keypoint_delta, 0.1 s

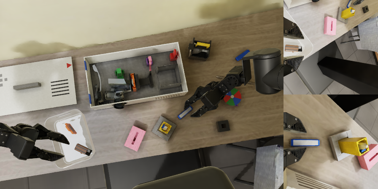R 189 971 105, -47 80 -38, -63 0 78, 32. L -252 799 -39, 60 76 -24, -36 0 -93, 38. Camera 990, 0 99 17, 100 0 0

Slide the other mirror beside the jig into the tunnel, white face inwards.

R500505500503500496497500503 L500500500499500496502500504
